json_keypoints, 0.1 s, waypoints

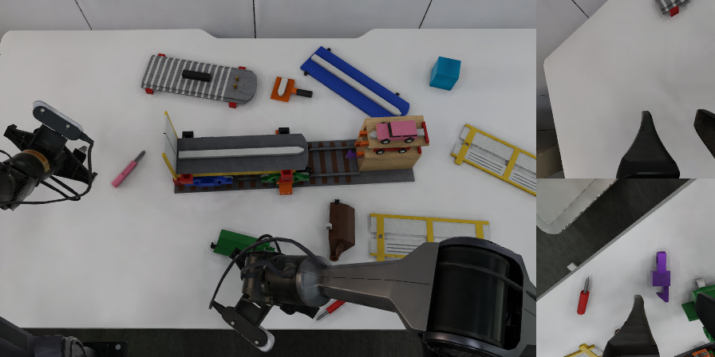R 131 -6 63, 11 -8 -99, 60 80 0, 55. L 399 387 98, 68 -1 -74, -43 -81 -39, 45. Camera 11 5 845, 38 0 -92, -2 -100 -1
{"right": {"points": [117.3, 3.4, 181.3, 108.4, -36.3, 62.4, 153.4, 23.4, 62.6]}, "left": {"points": [318.1, 388.1, 186.3, 385.4, 360.3, 85.4, 413.6, 413.6, 110.7]}}

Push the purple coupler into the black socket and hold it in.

{"right": {"points": [117.2, 3.7, 181.1, 108.6, -35.7, 62.2, 153.1, 23.3, 62.4]}, "left": {"points": [306.1, 381.6, 170.3, 365.1, 340.4, 68.9, 396.6, 394.7, 86.1]}}
